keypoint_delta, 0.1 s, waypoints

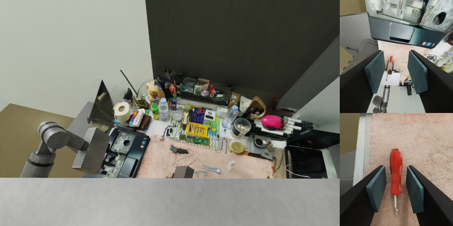R -8 851 156, -55 82 18, 32 0 95, 29. L -240 683 219, 41 91 -3, 9 -1 100, 35. Base. Camera 875, 1 83 56, 100 -1 0

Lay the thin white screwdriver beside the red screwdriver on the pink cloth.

R498497497502499504499499496 L499500500502500504502500495 B499500499
